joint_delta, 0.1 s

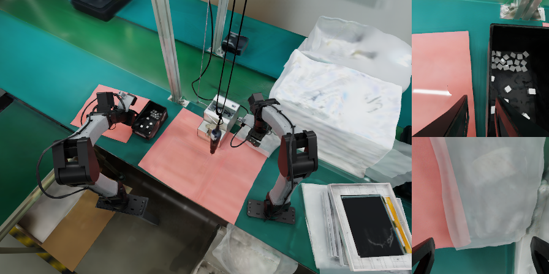R joints 21 103 76 -65 12 -40, 320 -276 73, 3 -21 -98, 80 -58 15, 98. L joints 16 88 53 -18 21 23, 389 320 97, 61 -27 -75, -37 -93 3, 29. Camera -160 -35 974, 46 1 -89, 6 -100 2

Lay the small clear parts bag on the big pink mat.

R516518524503515469501 L521423563347528525501
